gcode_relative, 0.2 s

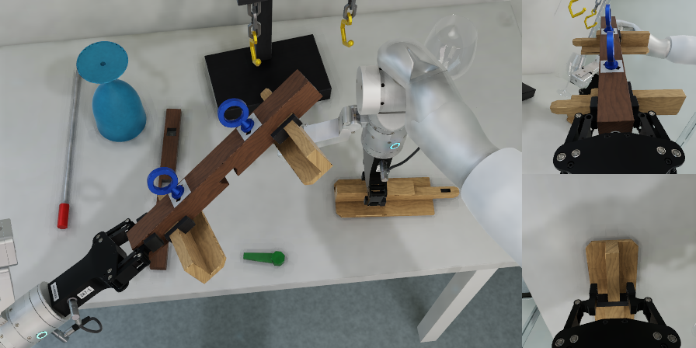R 565 -137 48, 0 -1 -100, 100 -3 0, 33. L 437 176 210, 46 -83 30, -84 -30 45, 34. Camera 93 53 1040, 45 -2 -89, -5 -100 0

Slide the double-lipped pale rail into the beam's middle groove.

T1 G91 G1 X0.0 Y-0.5 Z-6.3 A0.0 B0.0 C0.0 S31.7
T2 G91 G1 X0.0 Y0.0 Z0.0 A0.0 B0.0 C0.0 S0.0
